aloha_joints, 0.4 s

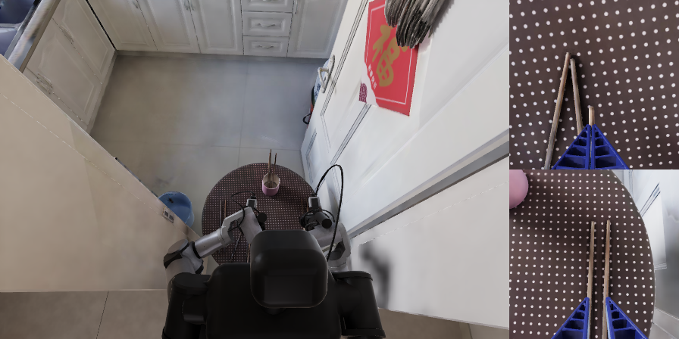R joints 3 -14 11 -136 -6 91 -77, 325 -205 110, 53 4 -85, 7 -100 0, 17. L joints -33 24 -50 -111 22 98 32, 296 57 53, 23 -2 -97, -12 -99 -1, 3. Camera 37 37 1314, 39 0 -92, -2 -100 -1
[-0.578, 0.412, -0.873, -1.929, 0.392, 1.715, 0.553, 0.03, 0.050, -0.242, 0.194, -2.369, -0.098, 1.594, -1.339, 0.16]

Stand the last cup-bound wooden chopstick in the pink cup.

[-0.623, 0.409, -0.882, -1.971, 0.296, 1.698, 0.525, 0.00, 0.050, -0.242, 0.194, -2.369, -0.098, 1.594, -1.339, 0.16]
